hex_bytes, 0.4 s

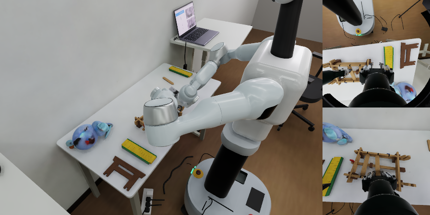R 13 900 908, -43 87 26, 53 0 85, 23. L -42 845 719, -19 97 16, -66 -1 -75, 31. Camera 962, 0 67 74, 100 0 0

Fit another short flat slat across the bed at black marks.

80B7A580373C805952FFF8008008008008008009FA
